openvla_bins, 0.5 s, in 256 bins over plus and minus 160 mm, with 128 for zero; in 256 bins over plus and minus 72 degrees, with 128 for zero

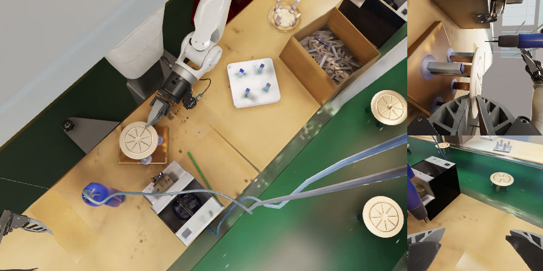R -353 250 712, 78 31 54, -23 95 -21, 79. L -157 -32 931, -59 81 1, -12 -8 -99, 7. Camera 968, 0 -24 -97

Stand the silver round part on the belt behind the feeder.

128 128 128 128 128 128 255 127 127 121 120 122 129 0
